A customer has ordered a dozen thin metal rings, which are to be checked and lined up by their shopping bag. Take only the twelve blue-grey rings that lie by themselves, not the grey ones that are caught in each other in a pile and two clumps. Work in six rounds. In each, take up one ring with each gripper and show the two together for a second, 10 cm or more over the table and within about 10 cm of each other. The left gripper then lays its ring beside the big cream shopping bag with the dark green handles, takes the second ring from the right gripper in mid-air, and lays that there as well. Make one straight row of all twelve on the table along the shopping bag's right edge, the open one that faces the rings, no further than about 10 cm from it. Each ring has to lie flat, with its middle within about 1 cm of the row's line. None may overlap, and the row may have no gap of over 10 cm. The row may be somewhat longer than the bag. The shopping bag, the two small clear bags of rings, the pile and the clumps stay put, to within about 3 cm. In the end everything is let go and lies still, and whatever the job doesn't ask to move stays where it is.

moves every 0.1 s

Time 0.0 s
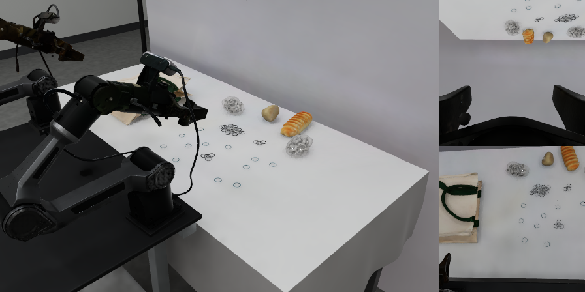C531 R484602461566542563431500572100 L387609573570549552440500580100

R504500504499501505470 L504494501498502502460
R508500507499502509470 L508489501496504504460
R515502514497505517483 L518479503492507508464
R521501520497507521500 L525472505490508511483
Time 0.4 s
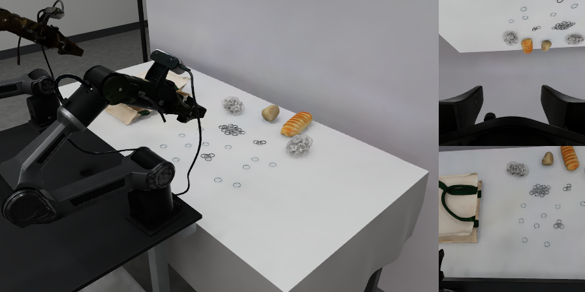C531 R486603464561553560433493574070 L390605574569557545445501583052

R528505527495510525500 L538471508489510513494
R532509531495512527500 L547474509488511515500
R533516534494514527500 L558482508488512516500
R534522536493515527500 L566489506489512516500
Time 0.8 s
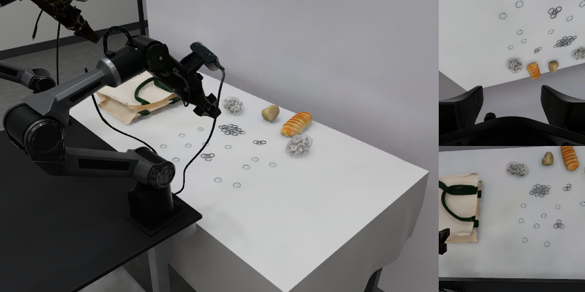C531 R494607473548573549446481582070 L403598577562572530454503589049

R535531535491516525500 L572500503490511517500
R534537535490516524500 L576509501492510517500
R531546535489517522500 L578521496493510518500
R529553534488518521500 L579530491493510518500
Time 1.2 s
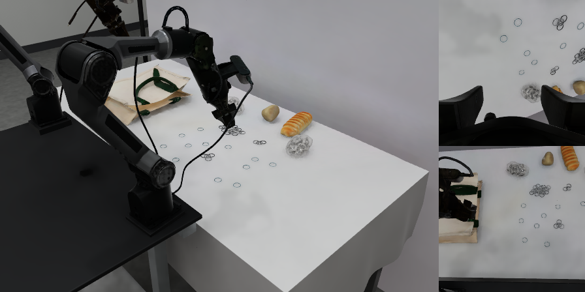C531 R505623485527592527471480594070 L431602577545588512467504594049

R525562530486518519500 L575541485494509517500
R522569527485517518500 L571547481495509516500
R517571521486516515500 L564555477497508515500
R513572517487514513500 L560559474497508514500
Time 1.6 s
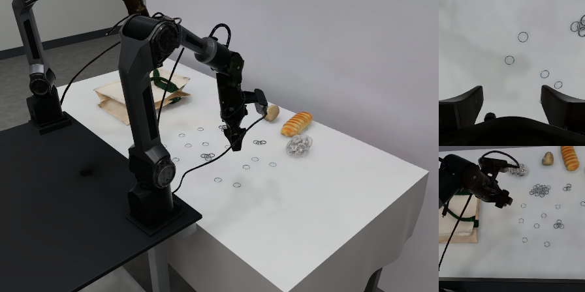C531 R511647493508599506494495600070 L454620571526597502476504597049

R508567511489512509500 L552565471498508513500
R505562507490510507500 L548568470499507512500
R503552504493506504500 L540571469499507511500
R502545502496504502500 L534572468500506511500
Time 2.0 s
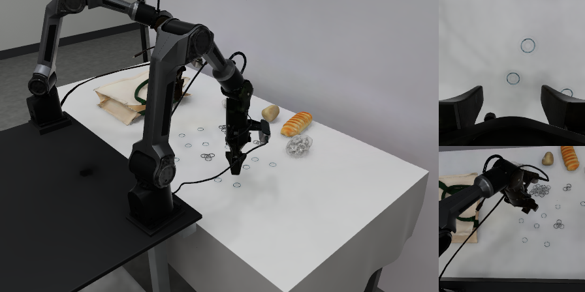C531 R511667495499600494505506600070 L468645561509600499485503599049

R502535501 L525568472500505509500
R501528500 L519564474500504507500
R499518498 L513556482500503504500
R498510497 L510549487500502502500
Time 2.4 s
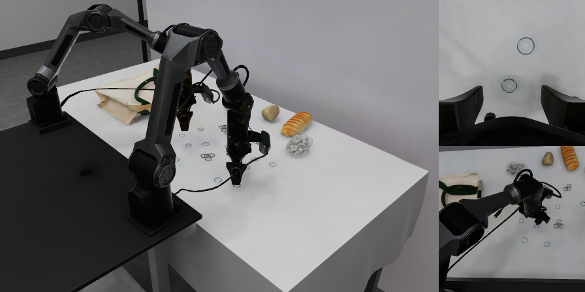C531 R512675496500600494506506600070 L472667554498600499490501599049

R498505497 L507537493
R498503496 L506529496
R498503496 L506516498
R498503496 L503508498
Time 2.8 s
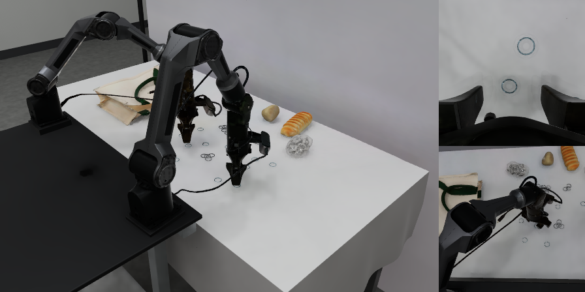C531 R512675496500600494506506600070 L473675553499600499491501600049

R498503497 L501504498
R499502498 L501503498
L501502499
L501502499
L500502499
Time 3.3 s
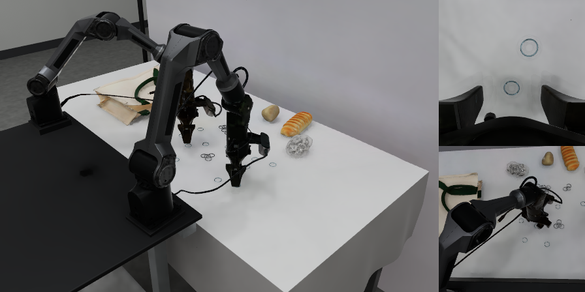C531 R512675495499600493506507600070 L473676553499600499490501600049

L500502499
hold
hold
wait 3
R500503502 L501501501
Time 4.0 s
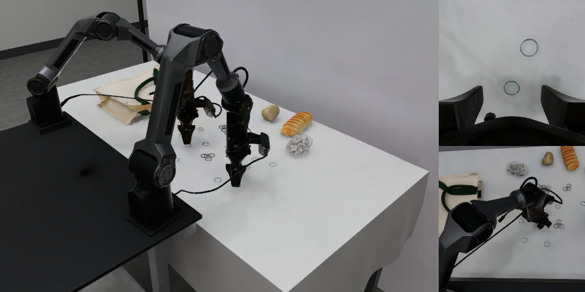C531 R512676495499600493506507600070 L473676552499600499490501600049

R501505503 L501502503
R502506504 L502503504
R502506505 L503503504
R502507505 L503504504
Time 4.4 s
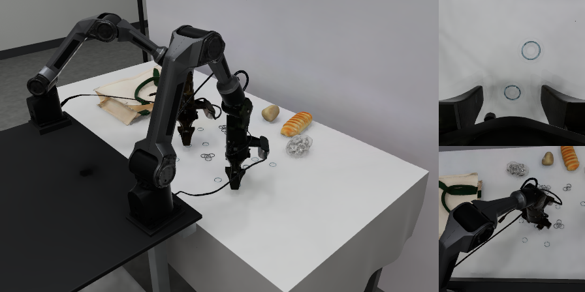C531 R511678495498600492506508600070 L473678553498600499490501600049

R503506505 L503503504
R503506505 L503501503
R503506504 L503499503
R503506503 L502499503
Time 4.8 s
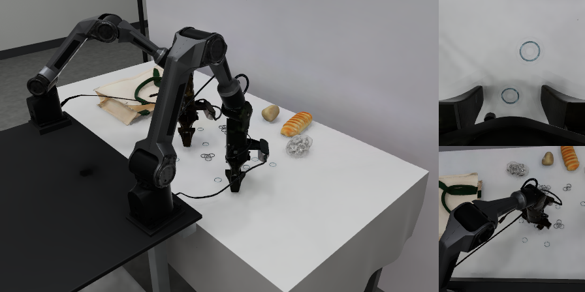C531 R511681495499600492506508600070 L473678553499600499490501600049

R502506503 L502499503
R500500500500500500500 L500500500
hold
hold
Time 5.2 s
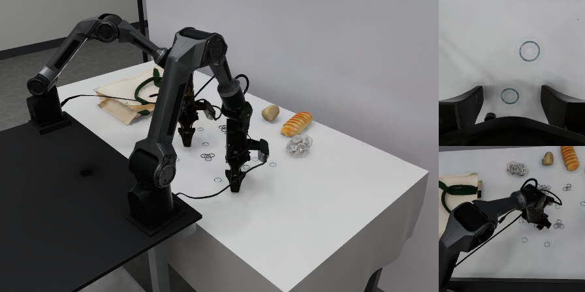C531 R511681495499600493506508600070 L473679553499600498490501599049

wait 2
L501501497
L503503494
L502508494
L503512495
R500502500 L503511497
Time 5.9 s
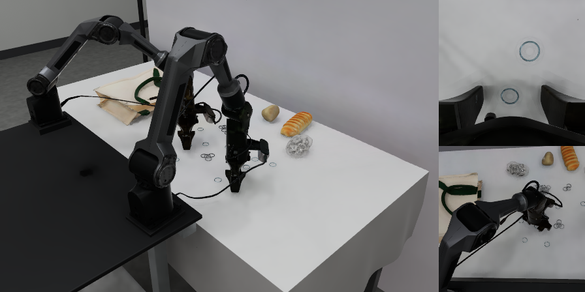C531 R511681495499600493506508600070 L473681552499600499491501600049

R500503500 L503510498
R500503499501500499478 L503505499
R501503498501499499478 L503502499
R500503495500499500466 L502502498500500500477
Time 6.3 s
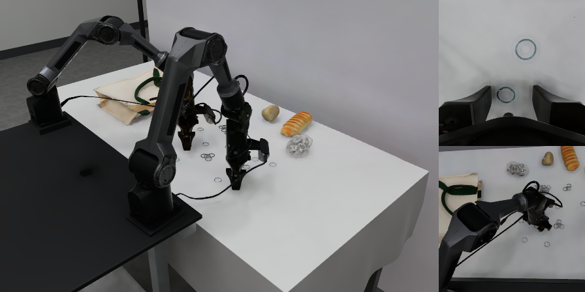C531 R512681497501600495505505600044 L473682552499600499491501600043

R499502493499500501475 L502503498500500500477
R499504492499500501487 L502505498500500500489
R498506492 L501507499
R498505493 L501507499
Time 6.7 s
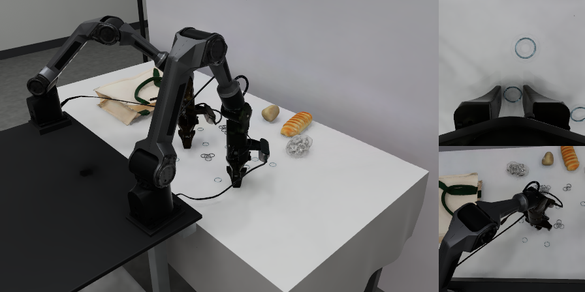C531 R512681497501600495505504600025 L473682552499600499491501600026

R498505492 L501507499
R498505492498500501494 L501507499500500500495
R497505492498500501494 L501507499500500500495
R497505492 L500506499
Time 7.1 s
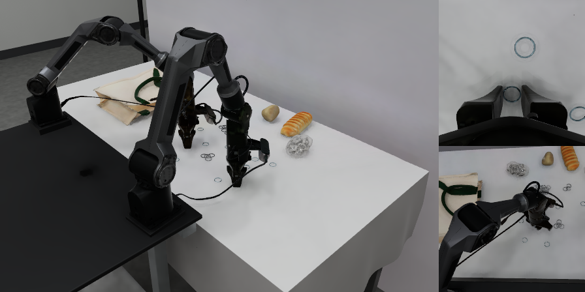C531 R512681497502600496505504600022 L474682551500600499491501600022

R497505492 L500506500
R497505492 L500506500
R497505492 L500506500
R497505492498500502493 L499506500500499500493
R497505492498500502493 L499506500500499500493
R497505492498500502493 L499506500500499501494
